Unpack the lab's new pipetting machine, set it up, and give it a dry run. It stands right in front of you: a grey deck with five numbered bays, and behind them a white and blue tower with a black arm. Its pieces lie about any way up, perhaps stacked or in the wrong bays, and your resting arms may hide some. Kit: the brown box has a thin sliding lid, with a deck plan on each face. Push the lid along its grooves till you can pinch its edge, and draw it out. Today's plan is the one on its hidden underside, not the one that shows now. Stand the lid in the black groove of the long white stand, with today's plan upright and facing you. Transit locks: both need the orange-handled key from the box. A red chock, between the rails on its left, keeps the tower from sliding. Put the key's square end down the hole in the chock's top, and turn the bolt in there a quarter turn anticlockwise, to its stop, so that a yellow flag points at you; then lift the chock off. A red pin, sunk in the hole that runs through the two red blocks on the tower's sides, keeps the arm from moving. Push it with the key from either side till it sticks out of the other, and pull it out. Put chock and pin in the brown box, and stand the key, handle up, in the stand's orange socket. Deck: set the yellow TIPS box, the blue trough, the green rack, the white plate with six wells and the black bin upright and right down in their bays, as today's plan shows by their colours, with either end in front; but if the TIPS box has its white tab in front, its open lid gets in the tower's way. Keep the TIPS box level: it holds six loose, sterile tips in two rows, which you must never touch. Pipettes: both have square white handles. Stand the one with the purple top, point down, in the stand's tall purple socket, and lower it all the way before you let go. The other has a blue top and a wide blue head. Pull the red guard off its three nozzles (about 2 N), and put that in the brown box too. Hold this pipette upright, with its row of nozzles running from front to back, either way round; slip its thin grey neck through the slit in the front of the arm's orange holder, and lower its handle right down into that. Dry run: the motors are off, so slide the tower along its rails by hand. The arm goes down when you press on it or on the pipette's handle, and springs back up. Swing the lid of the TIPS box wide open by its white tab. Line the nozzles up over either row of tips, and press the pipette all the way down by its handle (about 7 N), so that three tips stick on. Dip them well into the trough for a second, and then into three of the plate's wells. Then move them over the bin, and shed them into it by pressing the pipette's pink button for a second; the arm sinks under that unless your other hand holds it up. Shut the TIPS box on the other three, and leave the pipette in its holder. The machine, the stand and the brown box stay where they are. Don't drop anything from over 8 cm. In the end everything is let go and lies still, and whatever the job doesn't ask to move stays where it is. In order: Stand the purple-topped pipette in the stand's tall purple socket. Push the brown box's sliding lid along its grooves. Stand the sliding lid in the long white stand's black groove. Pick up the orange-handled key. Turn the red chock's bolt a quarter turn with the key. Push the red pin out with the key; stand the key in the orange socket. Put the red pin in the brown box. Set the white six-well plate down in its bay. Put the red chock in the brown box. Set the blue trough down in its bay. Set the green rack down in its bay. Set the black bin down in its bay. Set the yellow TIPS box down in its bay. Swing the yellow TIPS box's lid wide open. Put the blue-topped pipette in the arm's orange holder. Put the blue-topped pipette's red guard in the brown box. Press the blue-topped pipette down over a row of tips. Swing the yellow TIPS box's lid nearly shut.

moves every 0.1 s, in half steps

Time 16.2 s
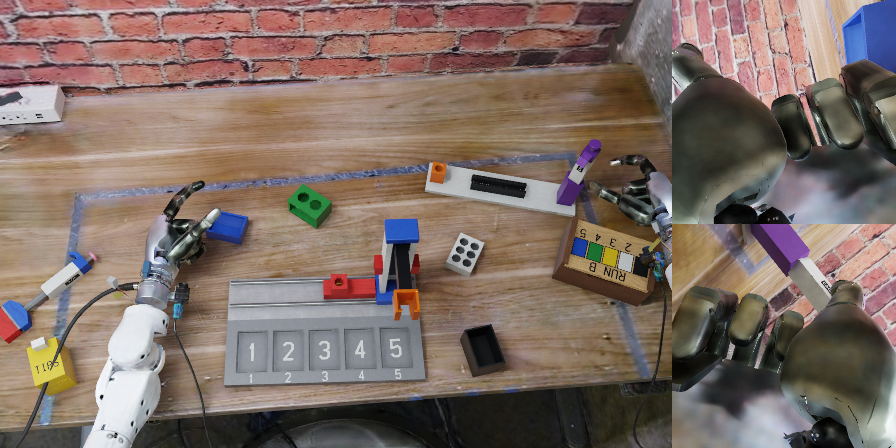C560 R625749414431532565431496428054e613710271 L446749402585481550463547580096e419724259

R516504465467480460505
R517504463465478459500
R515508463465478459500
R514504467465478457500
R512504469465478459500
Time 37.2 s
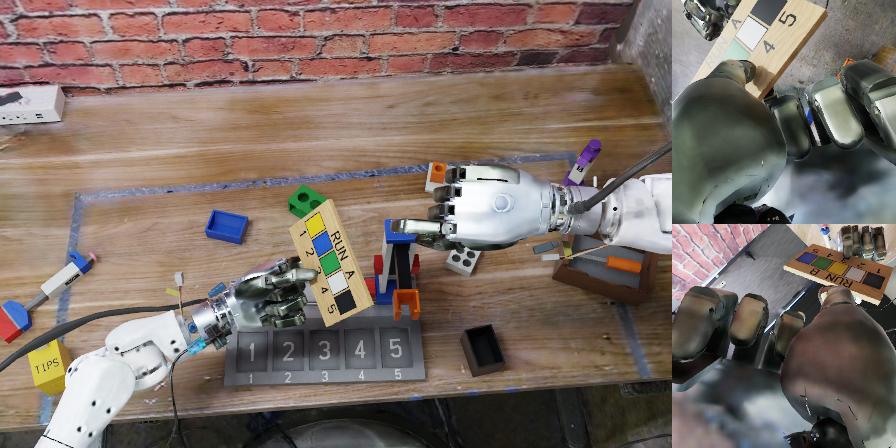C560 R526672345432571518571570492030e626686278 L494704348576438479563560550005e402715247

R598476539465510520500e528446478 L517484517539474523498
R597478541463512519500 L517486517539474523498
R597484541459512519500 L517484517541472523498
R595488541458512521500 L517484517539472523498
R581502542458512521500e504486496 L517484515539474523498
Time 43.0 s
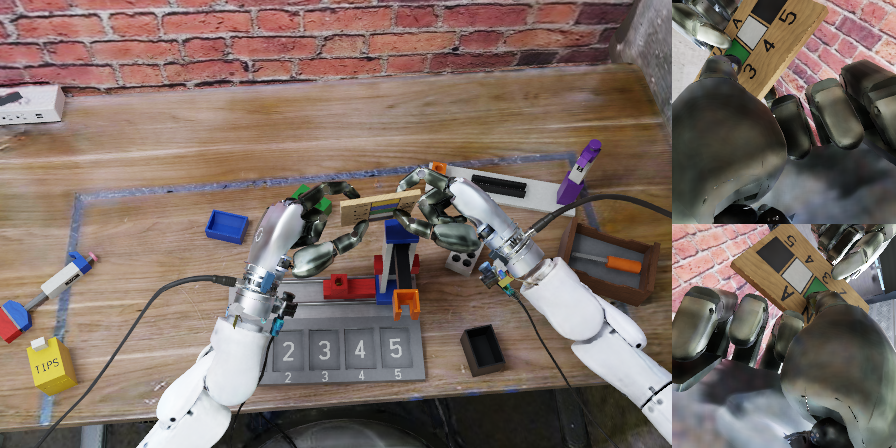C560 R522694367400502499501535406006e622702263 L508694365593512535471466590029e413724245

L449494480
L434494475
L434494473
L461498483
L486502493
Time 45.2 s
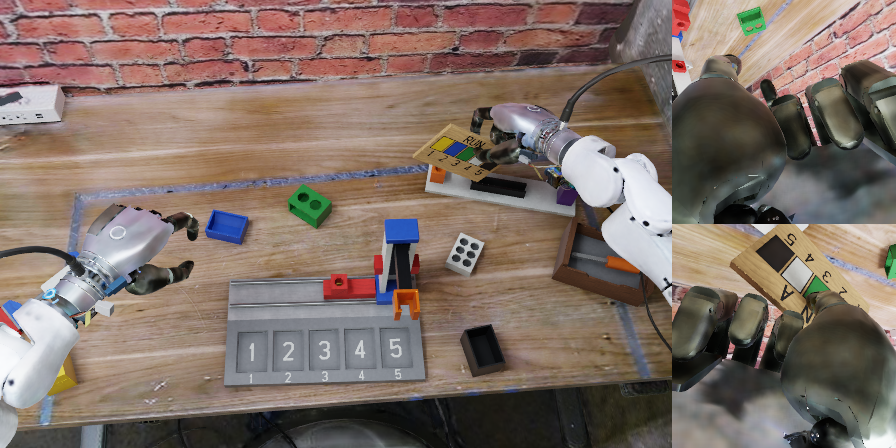C560 R563729419453586516491514401005e620685290 L446708357528590534511461592029e382683225

R559548578491518457498 L418520498497496546500
R557552576491516457498 L422520497497498546500
R555560568489516457498 L422520497497498546500
R560564560489518457498 L422520497497496546500e500498500
R551574518491514463498 L424520497499496546500e500502500
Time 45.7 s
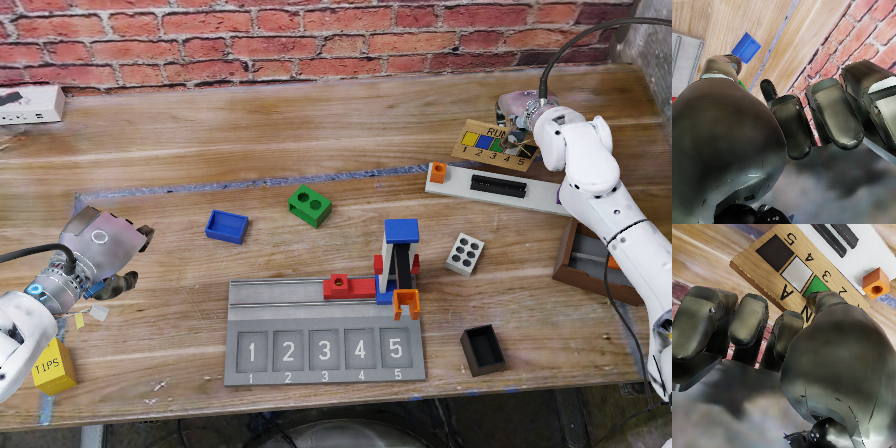C560 R580745434492599513481511402005e607684305 L425714356487594532523472593029e381679225

R544586479492512469498 L428518497499498544500
R526562472493506483498 L462508497498500526500
R507532482494502496498 L490504497500500506500
hold
R502498502
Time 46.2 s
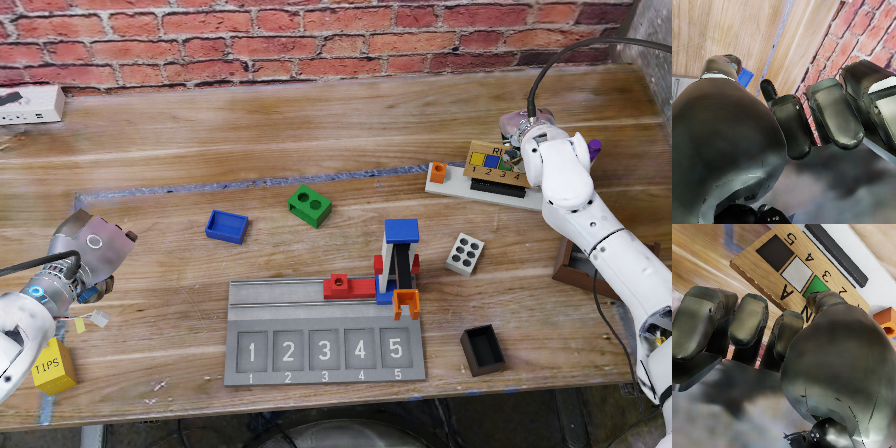C560 R584754431502600509479510403005e605687306 L418716356473591532526475593029e381678224

R504498500
R504498500
R504498500
R504498500
R504498500
R506498500
R504498500
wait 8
R500504498506498500498
R500508496512496499498
R502516494508496499498
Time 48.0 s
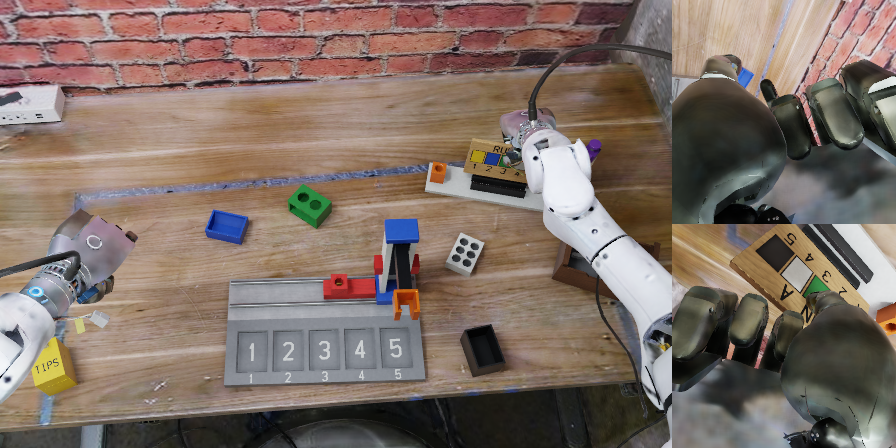C560 R584754431503599515480515403005e606688304 L418716356473591532526475593029e381678224

R501524492
R500520496
R498518498
R496520498
R494520500
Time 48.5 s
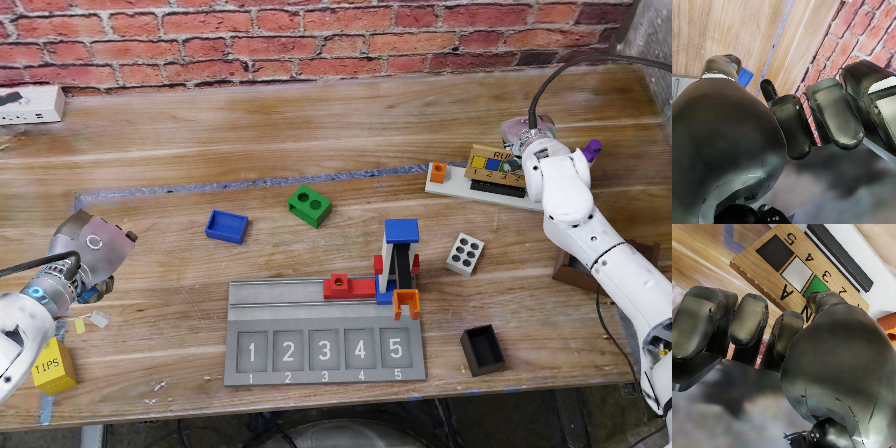C560 R585757431503599515480516403005e606689303 L418716356473591532526475593029e381678224

R494522498
R494520498
R494520498
R500500500
R500500500500500500498
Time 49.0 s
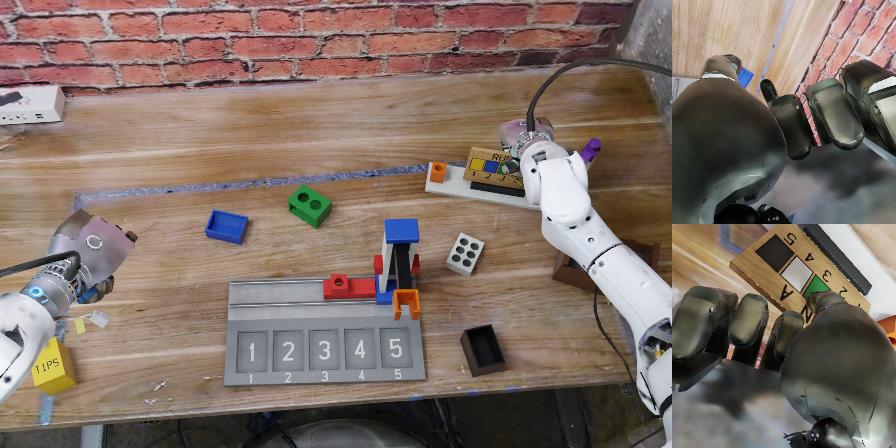C560 R585759431503599515480516403005e605690304 L418716356473591532526475593029e381678224

hold
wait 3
R498498500
R498496500
R496496500
R494498498
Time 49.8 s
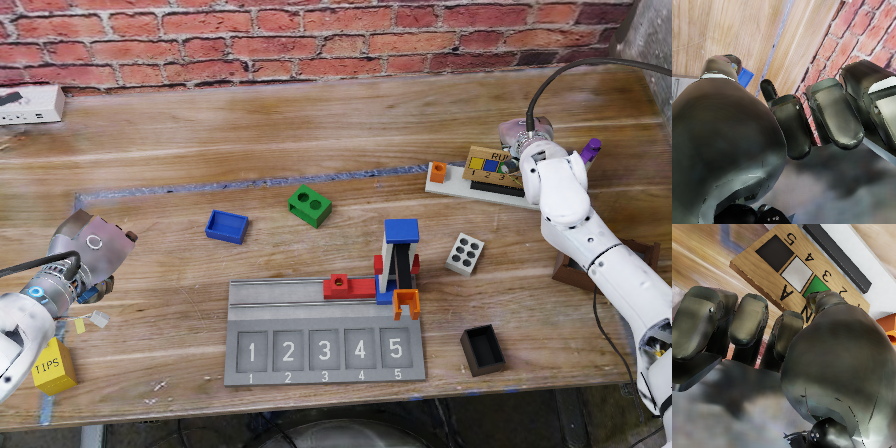C560 R584759432503599516480516403005e605690303 L418716356473591532526475593029e381678224

R496504498
R498510498
R500514498
R498516498
R498518496
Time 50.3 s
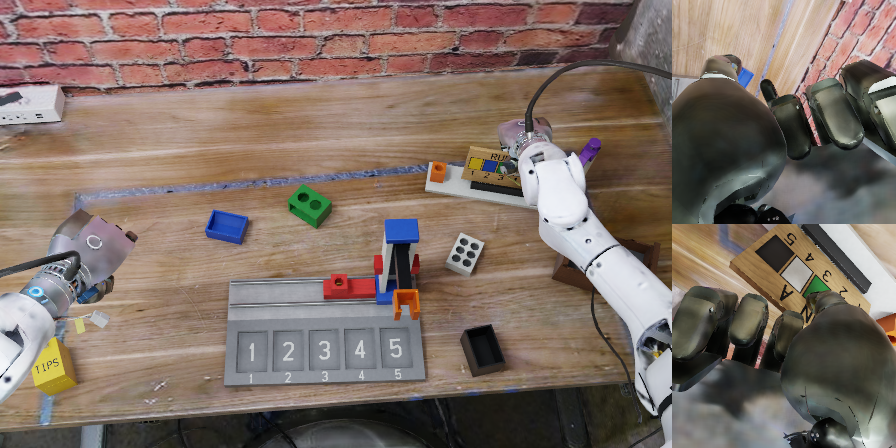C560 R584759432503599516480517404005e605690304 L418716356473591532526475593030e381678224

R500500500
R500500500
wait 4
R500498500
R500496500
R500496498
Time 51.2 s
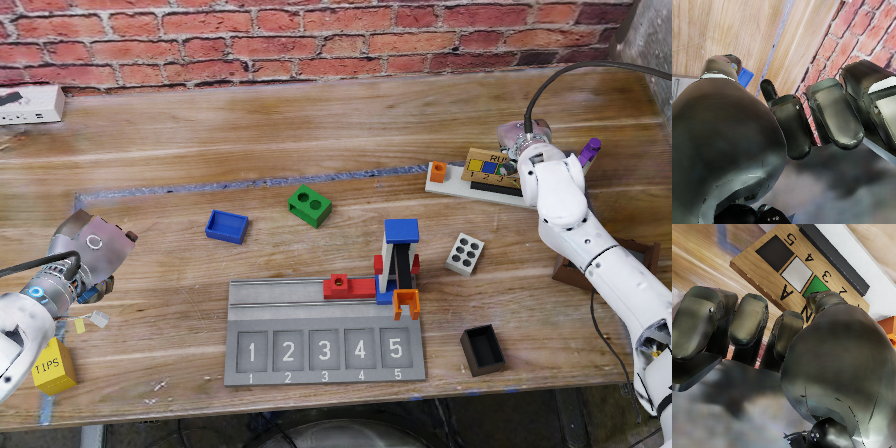C560 R584760432503599516480516403005e605691304 L418716356473591532526475593030e381678224

R500496496
R502502498
R504510498
R504514498
R498514498
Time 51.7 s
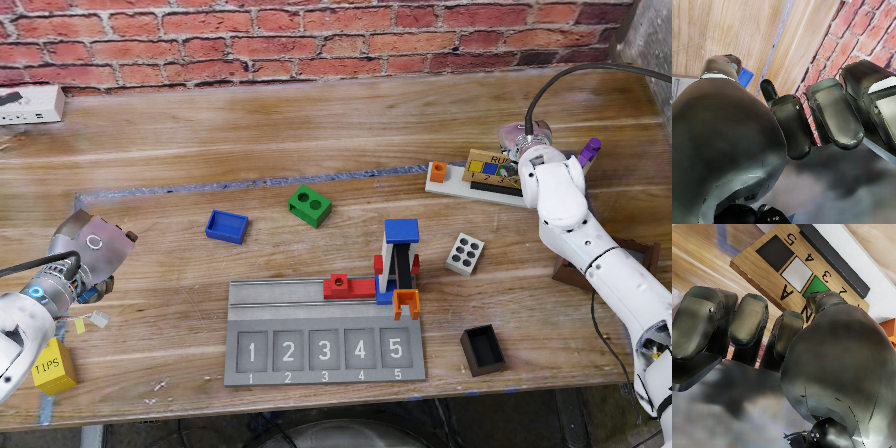C560 R585761431503599516480516403005e605691303 L418716356473591532526475593030e381678224

R498510498
R498506500
R498504498
R498504498
R498504498
R498504498
R498504498
R498504498
hold
R498502498498500500530
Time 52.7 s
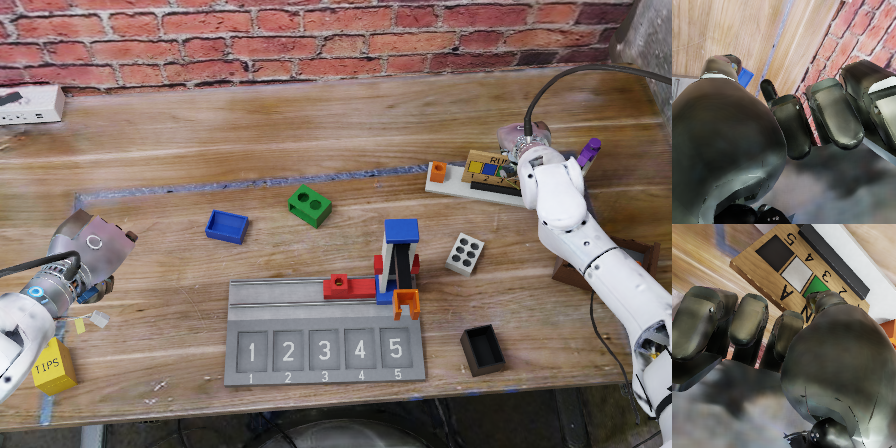C560 R585762431503599516480516403009e604691303 L418716356473591532526475593030e381678224

R498502498498500500530
R498502498498500500519
hold
hold
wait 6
R502478500
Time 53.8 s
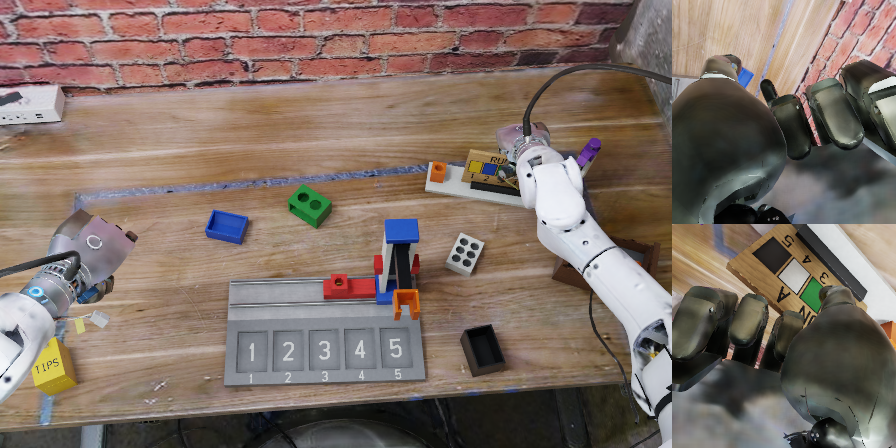C560 R584762431503599515480515403030e604691304 L418716356473591532526475593030e381678224

R500454500
R502436504
R504434506
R506458506
R504482504
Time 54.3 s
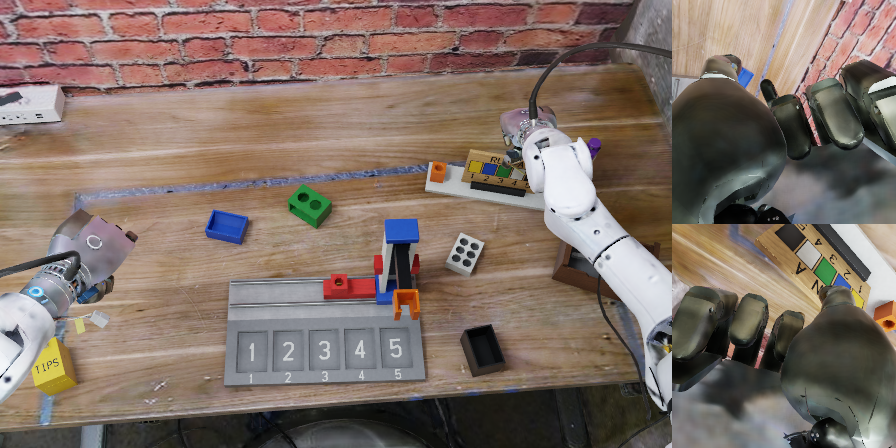C560 R584751431503599515480515403030e607687303 L418716356473591532526475593030e381678224

R504496500
hold
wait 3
R523496461498502498500
R543490423496502494500
R561492402495502492500
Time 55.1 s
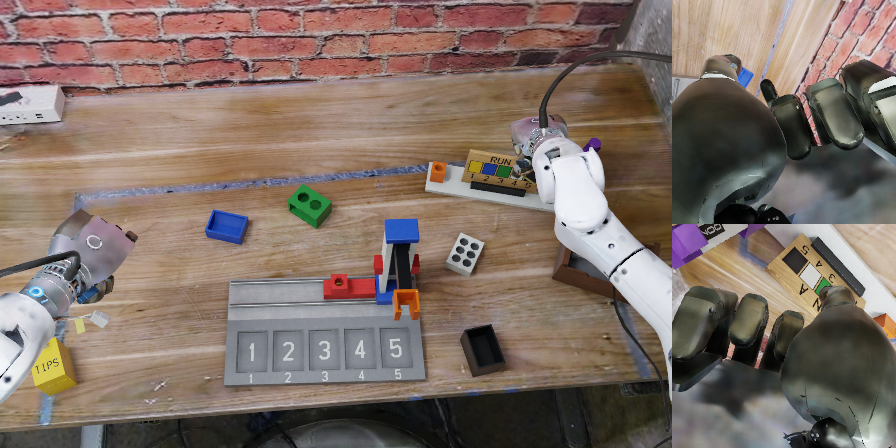C560 R589749422505599513479514403030e614686297 L418716356473591532526475593030e381678224

R563494400492502493500
R567496402493502491500
R571496405493502491500
R575504405493502489500
R578508409493502489500
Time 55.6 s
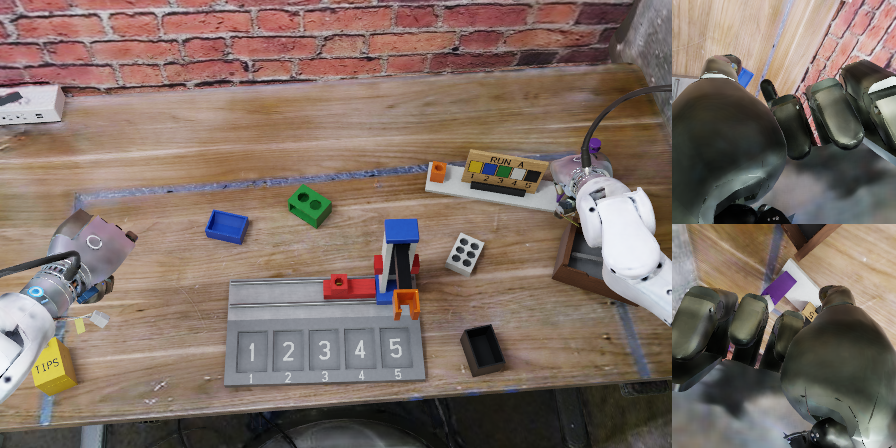C560 R604749399511599507479509403030e628677280 L418716356473591532526475593030e381678224

R582516413491502489500
R590520420489504487500
R595532432489504485500
R594542444489502485500
R595560462487502487500
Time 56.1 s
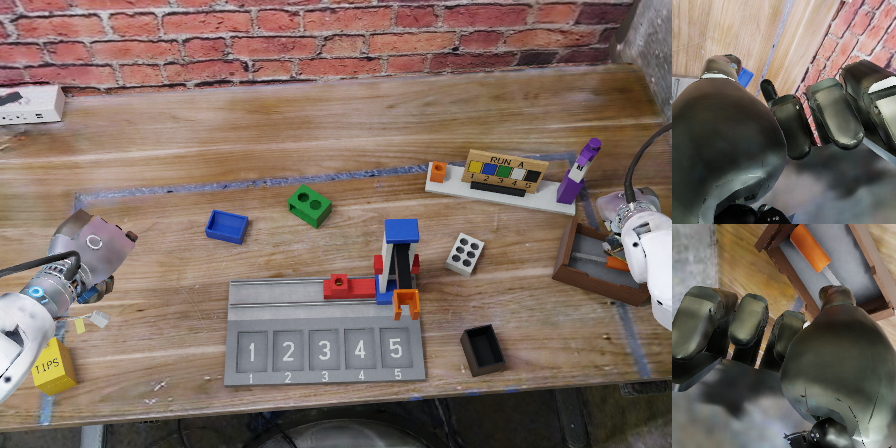C560 R623753385520598500477505403030e633669270 L418716356473591532526475593030e381678224

R594576474487504489500
R555552486490504493500
R516522495
R496504502
hold
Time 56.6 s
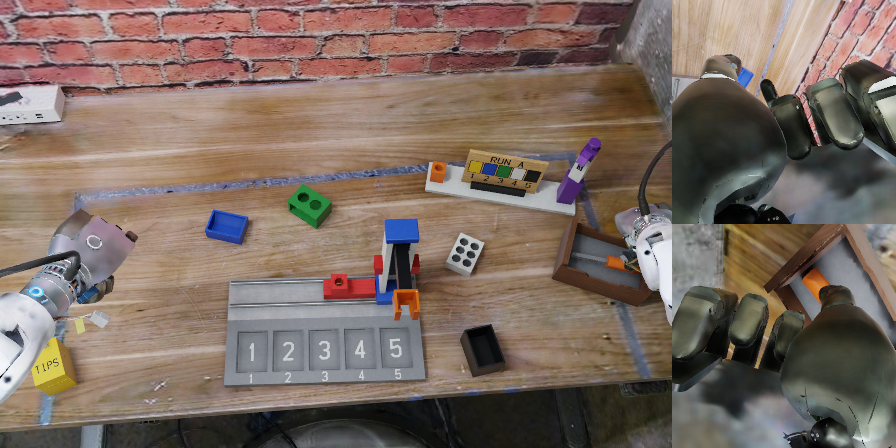C560 R635762382526596493476500403030e633673269 L418716356473591532526475593030e381678224

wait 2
R498514502500498502500
R500530502502498504500
R500542500500498504500
R500548496
R496546498
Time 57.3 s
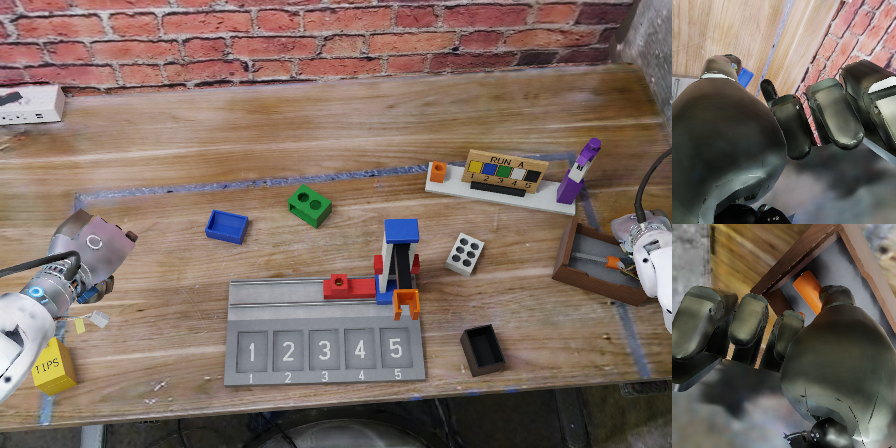C560 R635769382524597494477500403030e632676270 L418716356473591532526475593030e381678224

R496544498e490542495
R496528498e492530493
R496516494
R500504498
hold
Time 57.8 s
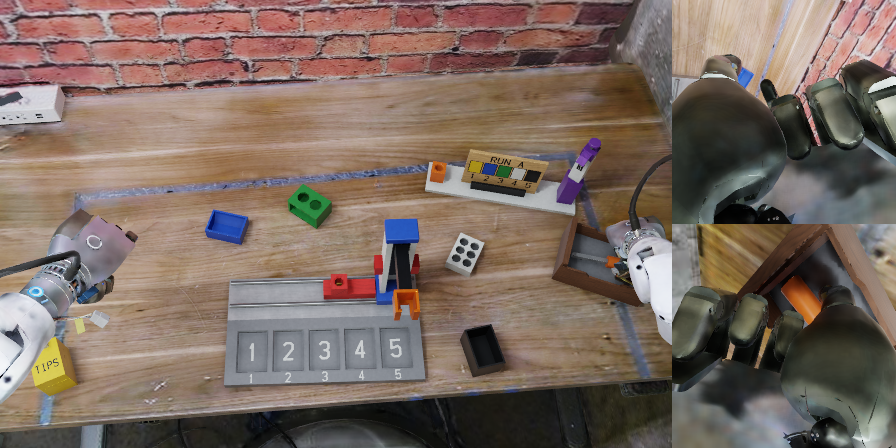C560 R635774382524597494477499403030e631681269 L418716356473591532526475593030e381678224

hold
R498500500500498502478
R498500500500498502478
R502500500502500500492
R504500500502500498492
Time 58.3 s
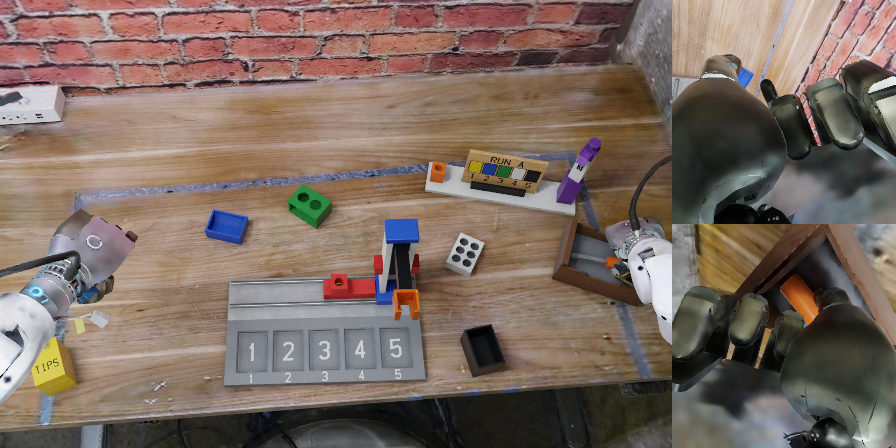C560 R634774382523597494478499403020e631681269 L418716356473591532526475593030e381678224

R502500500500500500492
hold
hold
hold
hold
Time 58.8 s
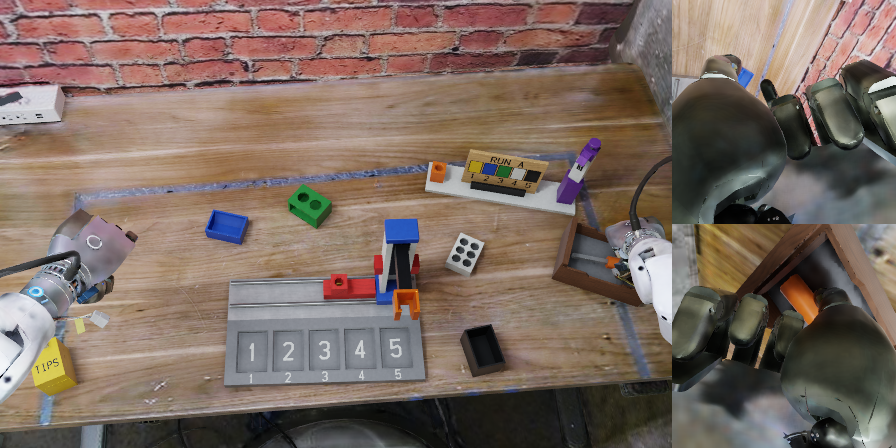C560 R634774382523597494478500402020e631681269 L418716356473591532526475593030e381678224

R500480500 L512496497496502496519
R500460500 L526494494495506492519
R504446504 L528488494495506492510
R506446502 L526488494495506492500
R489436485493498512490e511460483 L528488494497506492500e501510510
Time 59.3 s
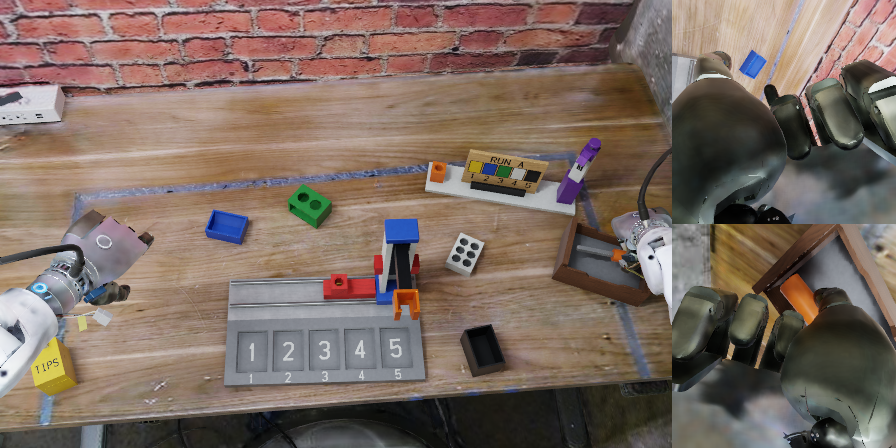C560 R633765381520598492478497403020e632675268 L425715353481594528529478593047e380677226

R474424470484494523490e512450477 L528488494497506490500e501514510
R467416460480490533490 L532488494495508488500
R467422452475490538490 L530490496495508490500
R464428447475492542490 L526492496497506492500
R459428451475492544490e498526506 L530494494497508492500e501512510
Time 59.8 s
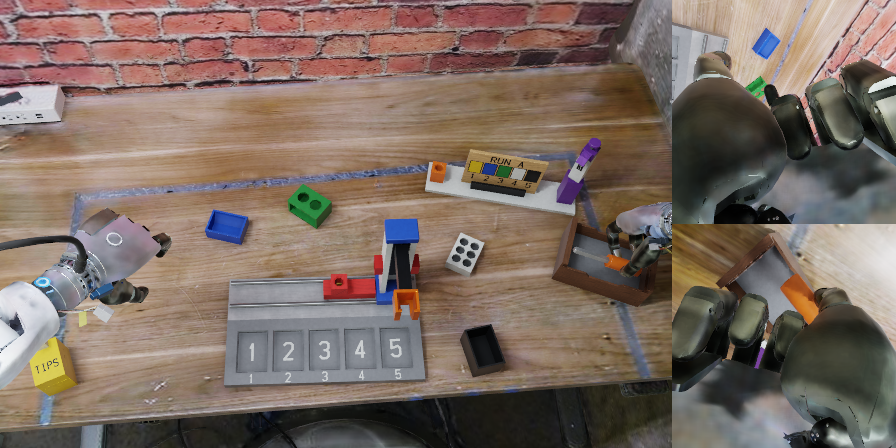C560 R621747368488595470492469405020e634668265 L433713351492597525533479592047e380678228

R451428461475496544490e491550521 L532494494497508492500e501514512
R432428475477502549490 L530490496497508490500
R419426486477504549490 L530490496499508490500
R417430488475506546490 L528492496499508492500
R410432490473510546490 L530494494497510492500
